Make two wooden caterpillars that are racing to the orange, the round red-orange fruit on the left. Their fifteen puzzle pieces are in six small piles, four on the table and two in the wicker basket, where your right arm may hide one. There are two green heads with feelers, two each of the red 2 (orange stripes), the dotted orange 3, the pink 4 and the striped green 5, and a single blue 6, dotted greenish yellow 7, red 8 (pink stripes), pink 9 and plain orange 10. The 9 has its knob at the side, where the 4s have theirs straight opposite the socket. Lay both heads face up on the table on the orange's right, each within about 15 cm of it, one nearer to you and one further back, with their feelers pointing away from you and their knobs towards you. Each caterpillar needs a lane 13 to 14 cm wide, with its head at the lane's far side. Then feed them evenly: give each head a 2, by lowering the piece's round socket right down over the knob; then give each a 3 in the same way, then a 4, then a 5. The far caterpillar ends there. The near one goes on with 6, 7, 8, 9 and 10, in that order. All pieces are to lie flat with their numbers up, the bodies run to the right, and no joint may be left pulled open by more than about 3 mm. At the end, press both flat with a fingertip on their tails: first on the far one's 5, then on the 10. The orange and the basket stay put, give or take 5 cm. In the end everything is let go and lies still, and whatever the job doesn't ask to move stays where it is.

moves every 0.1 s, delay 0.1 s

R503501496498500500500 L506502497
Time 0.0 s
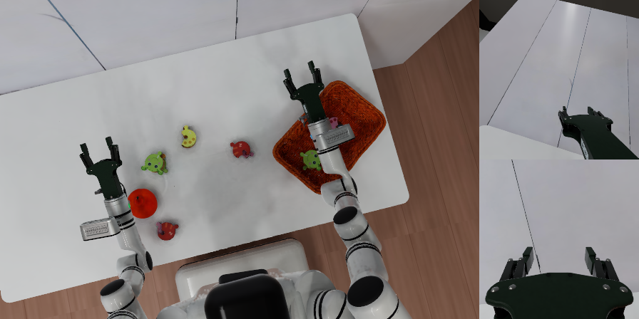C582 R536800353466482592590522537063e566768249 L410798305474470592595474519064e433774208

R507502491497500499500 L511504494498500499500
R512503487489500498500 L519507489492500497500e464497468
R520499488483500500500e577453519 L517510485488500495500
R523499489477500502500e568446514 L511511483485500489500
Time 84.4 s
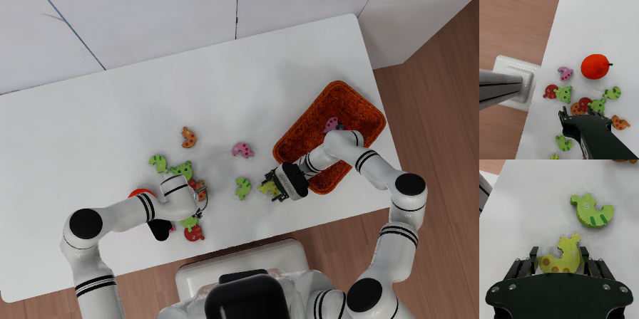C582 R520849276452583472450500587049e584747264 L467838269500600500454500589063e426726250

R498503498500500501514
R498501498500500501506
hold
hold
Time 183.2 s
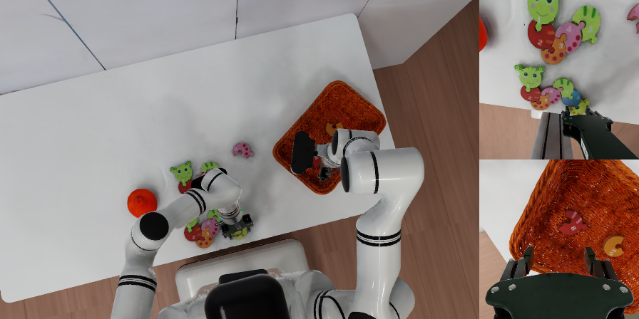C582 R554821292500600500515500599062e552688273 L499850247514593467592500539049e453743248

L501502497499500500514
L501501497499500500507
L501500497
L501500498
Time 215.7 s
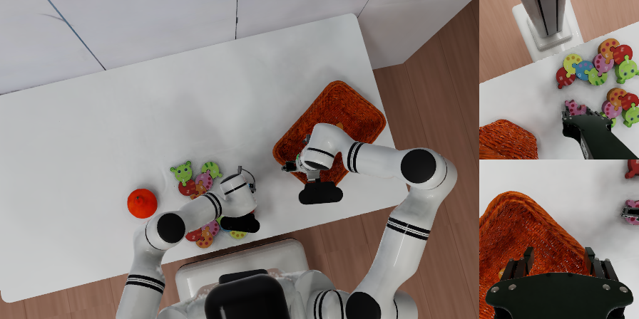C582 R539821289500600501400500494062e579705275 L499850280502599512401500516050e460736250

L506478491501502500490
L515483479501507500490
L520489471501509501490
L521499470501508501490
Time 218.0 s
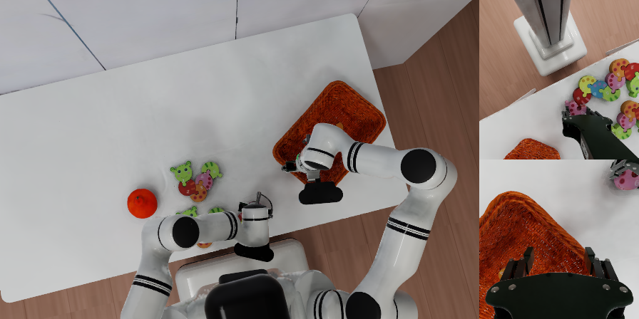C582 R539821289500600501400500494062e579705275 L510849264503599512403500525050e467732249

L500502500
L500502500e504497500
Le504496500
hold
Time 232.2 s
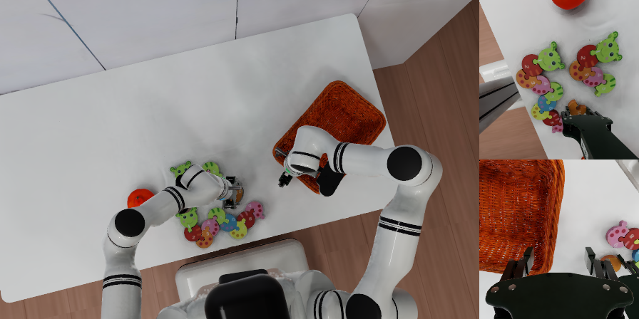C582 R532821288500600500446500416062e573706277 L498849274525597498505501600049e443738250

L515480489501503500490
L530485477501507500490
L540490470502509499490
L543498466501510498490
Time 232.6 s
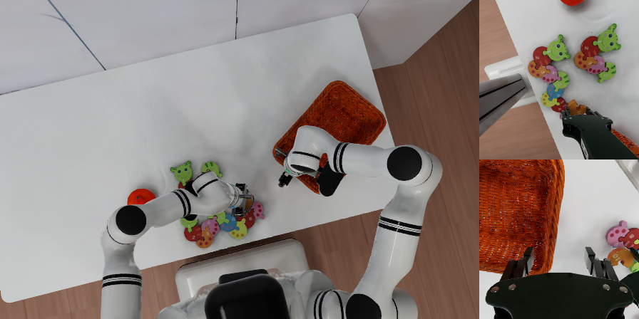C582 R532821288500600500446500416062e573706277 L509843264525597496511501599049e446734252

L536506470501509499490
L522512482501504500490
L511514492
L502509500
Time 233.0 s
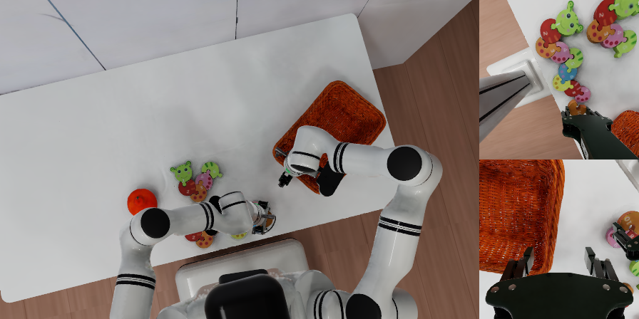C582 R532821288500600500446500416062e573706277 L518847257525597495518500598049e454735251

L501503499
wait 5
L500501500
hold
L500501500
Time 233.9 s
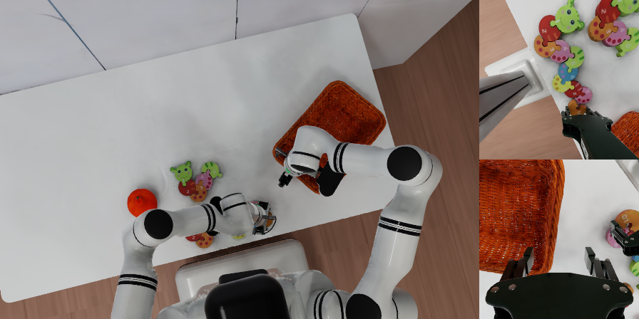C582 R532821288500600500446500416062e573706277 L518848256525597495518500598049e455736250

L500502500
L500502500
L500502500
L500502500
L500502500e504497501
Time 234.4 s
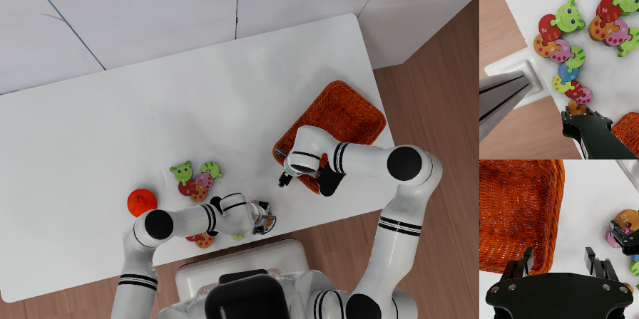C582 R532821288500600500446500416062e573706277 L518848256526597495518500598049e455736250

L500502500e504496501
L502501501
hold
hold
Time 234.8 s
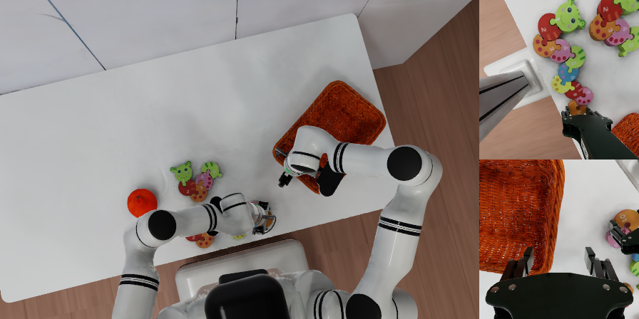C582 R532821288500600500446500416062e573706277 L519849256526597496518500598049e456736250

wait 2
L500502500
L500503500
L500504499
L500504499
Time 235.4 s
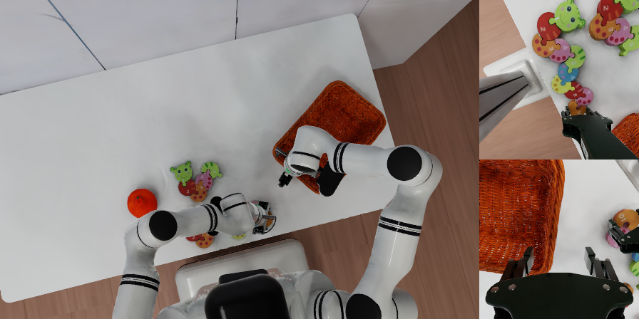C582 R532821288500600500446500416062e573706277 L519850256525597496518500598049e456737250

L500504499
L500503500
L499502500500500500514
L500501499500500500506
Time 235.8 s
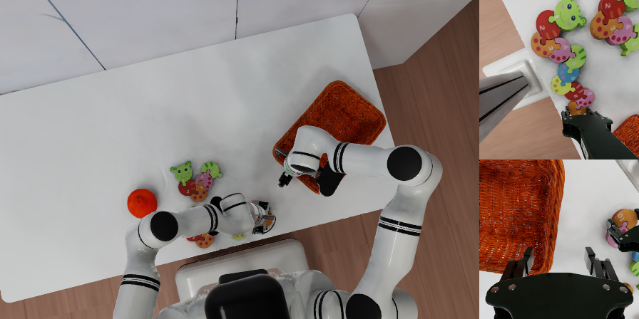C582 R532821288500600500446500416062e573706277 L518851256525597496519499598052e457738250

hold
hold
hold
hold
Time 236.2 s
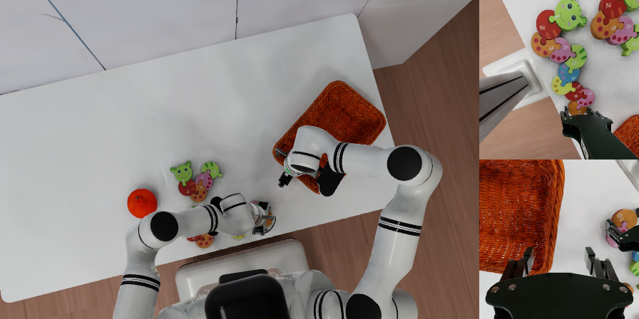C582 R532821288500600500446500416062e573706277 L518851256525597496519499598055e457738250

L500499500
L500497501
L499495502
L499493503
L499492502
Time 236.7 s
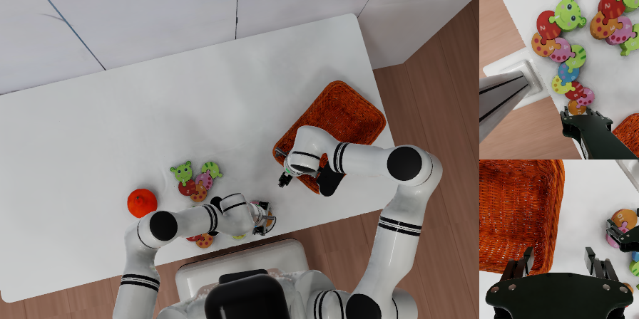C582 R532821288500600500446500416062e573706277 L519850256526597496519499598055e456736250

L499490502
L497486504
L496482506
L485485516501495501500
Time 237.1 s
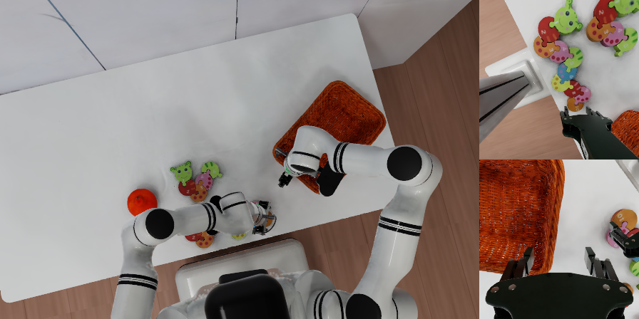C582 R532821288500600500446500416062e573706277 L518844257526597495519500598055e454733251

L474490524501490501500
L466496533500483501460
L464498537500478500460
L463500538501477500460
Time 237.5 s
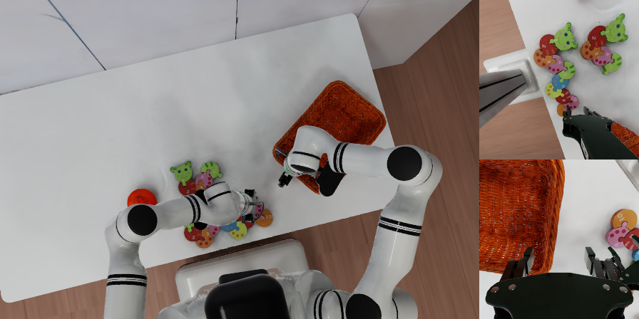C582 R532821288500600500446500416062e573706277 L506842269525597501496500600022e446730253

L463501538501477500478
L463502539500477499493
L463503537500477498500
L466505534500481498500
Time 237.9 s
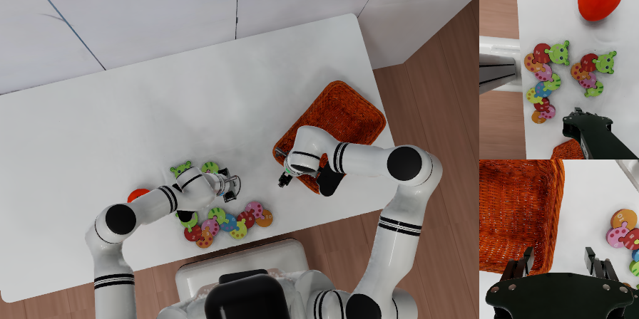C582 R532821288500600500446500416062e573706277 L492843284524596510464499593000e438731252

L468507532500485499500
L477509520499491499500
L488510508499497499500
L497507501
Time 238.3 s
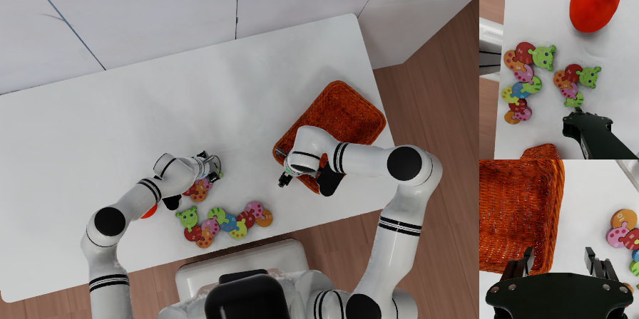C582 R532821288500600500446500416062e573706277 L482846295524596514452499588000e434734250

L500503499
hold
hold
hold
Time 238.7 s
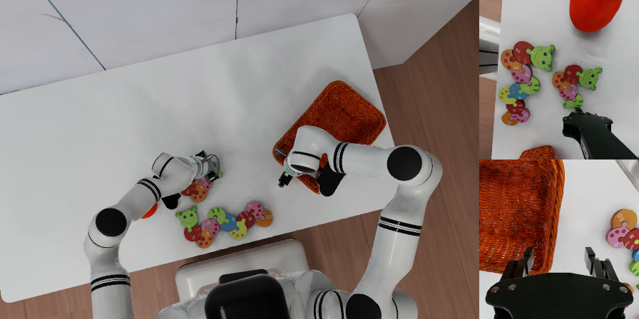C582 R532821288500600500446500416062e573706277 L482847295524596514451500587000e434736249

L500502499
L500505499
L500507499
L501506499
L501504499
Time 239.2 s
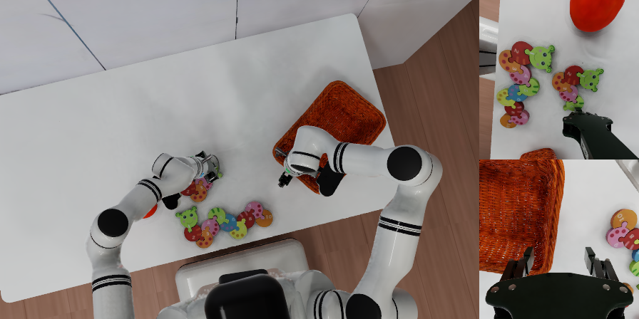C582 R532821288500600500446500416062e573706277 L481849294524596514451500587000e435737249

L501503500
L501503500
L501503498
L500502498
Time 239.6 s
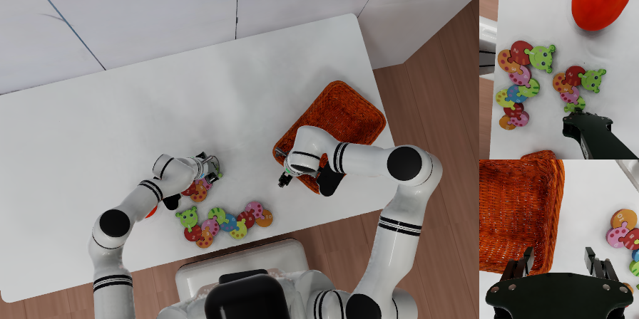C582 R532821288500600500446500416062e573706277 L482850294525596514451500587000e435738249

L499502499
L499501499
L499501498
L499501498
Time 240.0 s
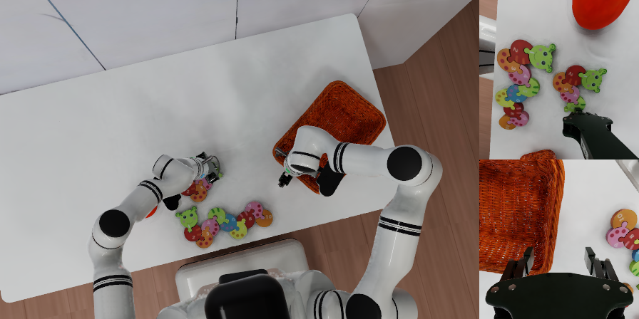C582 R532821288500600500446500416062e573706277 L482850294525596514451500587000e435738249

L499501498
L499501499
L499501499
L499501499
L499501498
L499501498
L499501499
L499501499
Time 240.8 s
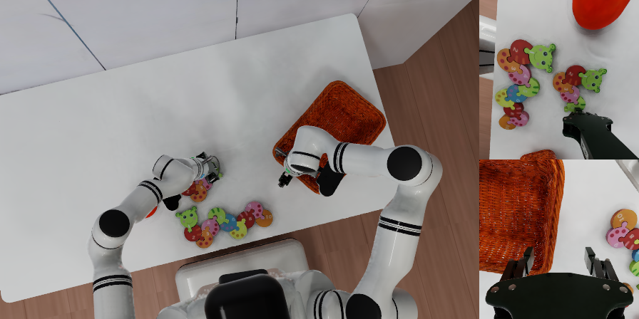C582 R532821288500600500446500416062e573706277 L482850294525596514451500587000e435738249

L499500500
L499499502
L499498502
L499496501
L501489499
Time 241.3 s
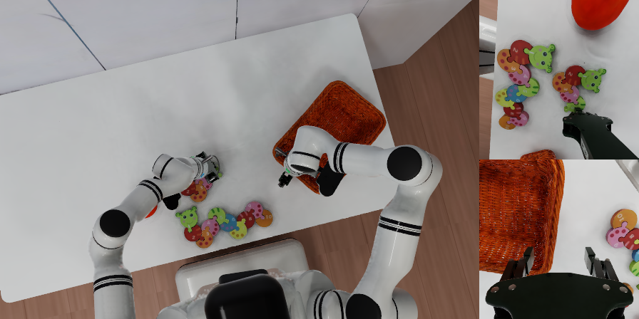C582 R532821288500600500446500416062e573706277 L482850294525596513451501587000e435737249

L502483500
L513481491501506501500
L525481479501510501500
L535485471501517501500
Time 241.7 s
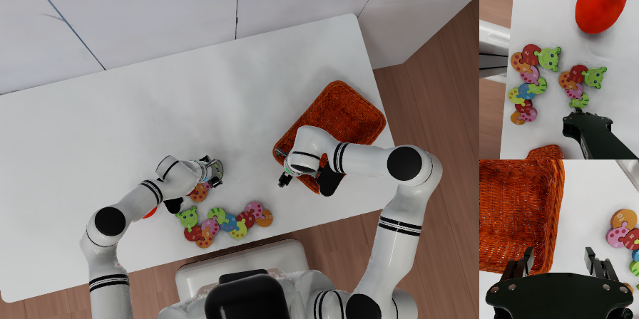C582 R532821288500600500446500416062e573706277 L488844287525596510457502590000e435732251

L536490470502522501500
L538495466501523501500
L540497464500523500500
L540499463500523499500
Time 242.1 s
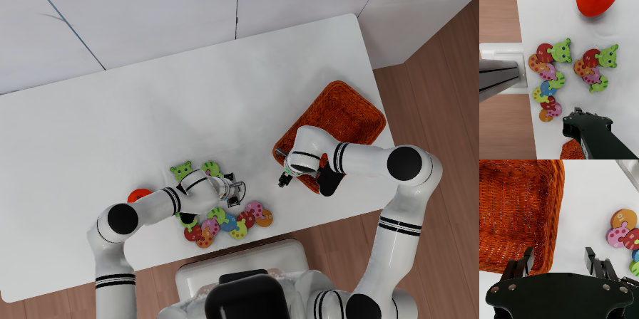C582 R532821288500600500446500416062e573706277 L503841273526597503488500599000e442729253

L540501462500523499500
L538506464500519499500
L536510466500515499500
L525513477500509499500
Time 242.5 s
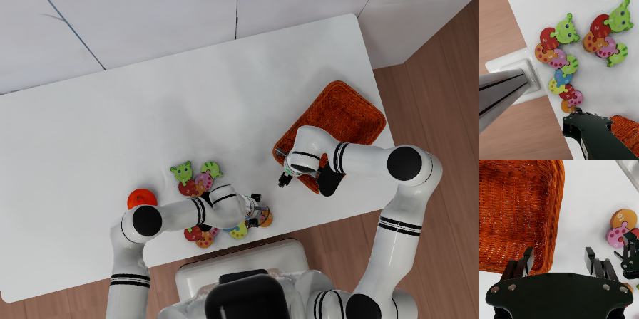C582 R532821288500600500446500416062e573706277 L517844258526596495516500599000e452732252

L515514488500503499500
L506508496
L503501498
L501499501
